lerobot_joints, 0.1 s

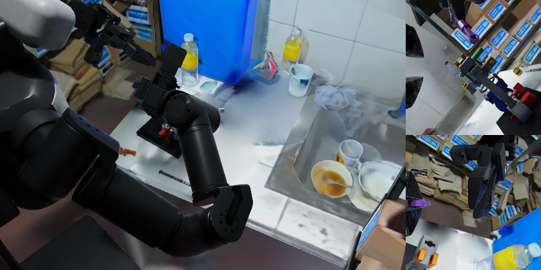R joints -37 -45 43 -129 -112 43 -37, 373 55 233, 33 76 -56, 57 -64 -51, 6. L joints -94 60 -123 -87 -76 -6 59, 459 126 224, 4 -98 -18, 76 15 -63, 23. Camera -143 -708 1068, 46 46 -76, 71 -70 0
{"right_j1.pos": -37.2, "right_j2.pos": -44.7, "right_j3.pos": 42.9, "right_j4.pos": -129.0, "right_j5.pos": -112.4, "right_j6.pos": 43.2, "right_j7.pos": -37.3, "right_grip.pos": 7, "left_j1.pos": -93.9, "left_j2.pos": 59.6, "left_j3.pos": -123.1, "left_j4.pos": -86.7, "left_j5.pos": -76.1, "left_j6.pos": -6.3, "left_j7.pos": 58.7, "left_grip.pos": 25}

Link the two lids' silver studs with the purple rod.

{"right_j1.pos": -29.5, "right_j2.pos": -49.2, "right_j3.pos": 43.7, "right_j4.pos": -140.0, "right_j5.pos": -86.4, "right_j6.pos": 45.5, "right_j7.pos": -22.9, "right_grip.pos": 0, "left_j1.pos": -90.1, "left_j2.pos": 63.0, "left_j3.pos": -124.5, "left_j4.pos": -91.5, "left_j5.pos": -62.4, "left_j6.pos": -13.9, "left_j7.pos": 56.6, "left_grip.pos": 27}
